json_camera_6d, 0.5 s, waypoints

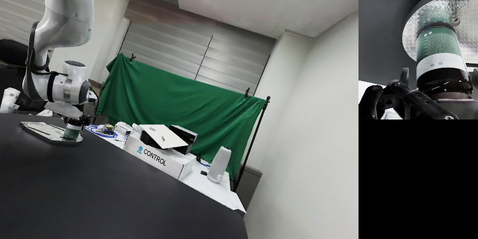R -545 36 755, -39 75 53, -92 -36 -16, 83. Camera 349, 37 -93 -4
{"arm": {"position": [-0.545, 0.036, 0.755], "rotation": [-0.071, 0.545, -0.835, -0.917, -0.365, -0.160], "gripper": 0.083}}

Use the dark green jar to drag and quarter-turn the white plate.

{"arm": {"position": [-0.546, 0.034, 0.755], "rotation": [-0.072, 0.539, -0.839, -0.918, -0.364, -0.155], "gripper": 0.024}}
